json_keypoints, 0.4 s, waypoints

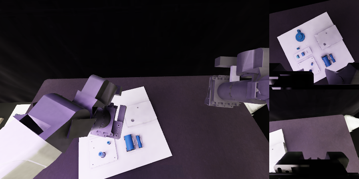R 362 -315 169, 56 -11 -82, -18 -98 1, 21. L 292 79 149, 37 -9 -92, -27 -96 -1, 73. Camera 166 -20 565, 58 -2 -81, -7 -100 -3
{"right": {"points": [294.1, -301.7, 267.4, 365.3, -294.4, 168.9, 357.8, -334.9, 169.1]}, "left": {"points": [247.7, 89.9, 260.4, 279.6, 34.3, 148.9, 304.6, 123.5, 150.1]}}

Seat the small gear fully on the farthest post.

{"right": {"points": [294.2, -301.5, 267.6, 365.4, -294.3, 169.1, 358.0, -334.6, 169.3]}, "left": {"points": [183.4, 76.5, 268.4, 219.2, 19.1, 158.7, 241.6, 110.4, 158.5]}}
